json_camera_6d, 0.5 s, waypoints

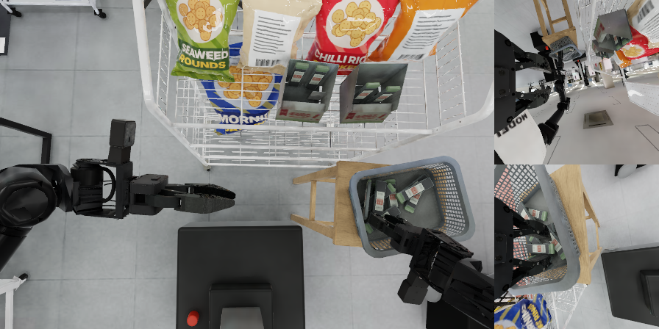R 376 146 789, -7 -22 97, -98 -17 -10, 40. L -31 62 499, 100 7 1, 0 16 -99, 43. Camera 697, 3 -11 -99
{"right": {"position": [0.376, 0.146, 0.789], "rotation": [-0.189, 0.961, 0.200, -0.980, -0.171, -0.105], "gripper": 0.040}, "left": {"position": [-0.031, 0.062, 0.499], "rotation": [0.074, -0.984, -0.162, -0.004, 0.162, -0.987], "gripper": 0.043}}

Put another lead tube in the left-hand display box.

{"right": {"position": [0.375, 0.147, 0.787], "rotation": [-0.187, 0.962, 0.199, -0.980, -0.168, -0.107], "gripper": 0.019}, "left": {"position": [-0.031, 0.062, 0.499], "rotation": [0.073, -0.984, -0.161, -0.004, 0.161, -0.987], "gripper": 0.043}}
